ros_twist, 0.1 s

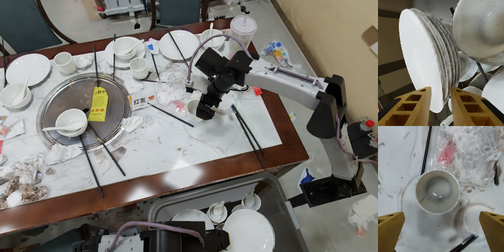R 381 -24 109, 18 29 -94, 86 -52 1, 94. L -65 15 -103, -11 -74 -67, 10 66 -75, 22. Camera -37 137 811, 43 -11 -90, -24 -97 0

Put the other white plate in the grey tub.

right_twist: {linear: {x: -0.003, y: 0.003, z: -0.006}, angular: {x: 0.00, y: 0.00, z: 0.00}}
right_gripper: {position: 0.094}
left_twist: {linear: {x: -0.001, y: -0.028, z: 0.009}, angular: {x: 0.89, y: -0.15, z: 0.01}}
left_gripper: {position: 0.032}
